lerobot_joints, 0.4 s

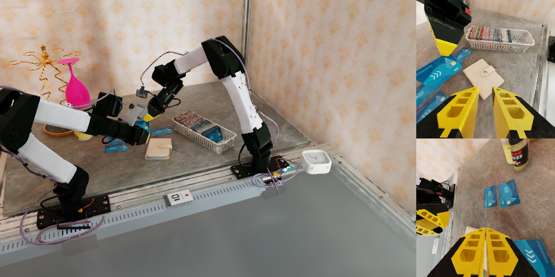R joints 28 121 90 -46 -52 -32, 319 18 92, -26 76 -60, 83 -14 -54, 0. L joints -43 60 23 2 13 7, 188 54 100, 39 -73 -56, -87 -49 2, 21. Camera -795 183 694, 79 -29 -53, -35 -94 0
{"right_j1.pos": 28.2, "right_j2.pos": 120.9, "right_j3.pos": 89.9, "right_j4.pos": -46.3, "right_j5.pos": -51.9, "right_j6.pos": -31.9, "right_grip.pos": 0, "left_j1.pos": -42.8, "left_j2.pos": 59.8, "left_j3.pos": 22.5, "left_j4.pos": 2.1, "left_j5.pos": 12.7, "left_j6.pos": 6.9, "left_grip.pos": 23}

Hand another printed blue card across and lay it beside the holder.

{"right_j1.pos": 29.0, "right_j2.pos": 123.3, "right_j3.pos": 89.4, "right_j4.pos": -40.7, "right_j5.pos": -54.5, "right_j6.pos": -28.8, "right_grip.pos": 0, "left_j1.pos": -43.4, "left_j2.pos": 58.4, "left_j3.pos": 20.8, "left_j4.pos": 6.4, "left_j5.pos": 9.2, "left_j6.pos": 4.8, "left_grip.pos": 24}
